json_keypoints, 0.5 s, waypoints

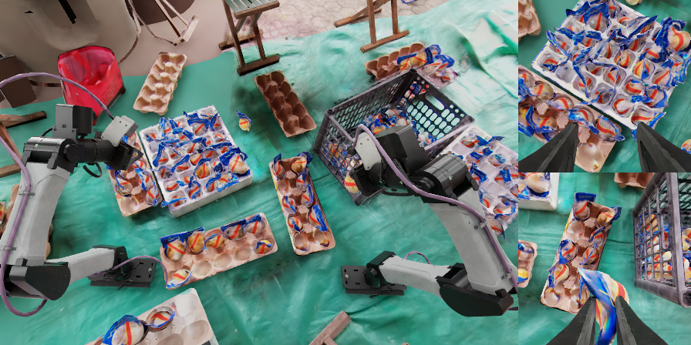R 212 -272 337, 48 23 -85, 54 -84 7, 15. L 284 341 292, 52 -30 -80, -50 -87 0, 46. Camera -132 -14 966, 47 -1 -88, 3 -100 2
{"right": {"points": [154.4, -300.0, 438.9, 202.2, -257.0, 336.0, 221.0, -286.6, 338.4]}, "left": {"points": [221.0, 377.1, 387.8, 266.9, 312.3, 291.9, 300.1, 369.7, 291.9]}}

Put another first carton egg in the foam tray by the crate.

{"right": {"points": [164.4, -451.7, 460.5, 244.8, -434.9, 371.8, 245.7, -464.1, 371.9]}, "left": {"points": [221.1, 377.0, 387.8, 266.7, 311.9, 291.9, 300.3, 370.1, 291.9]}}
